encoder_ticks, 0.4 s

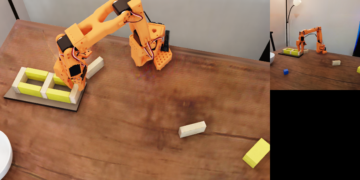R joints 47 12 7 70 140, 142 -150 42, -1 -1 -100, -2 -100 1, 14. Camera 529 74 700, -52 -11 -84, -21 98 0
2583,2186,2124,2845,3638,14

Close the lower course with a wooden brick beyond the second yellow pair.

2584,2187,2132,2838,3638,53
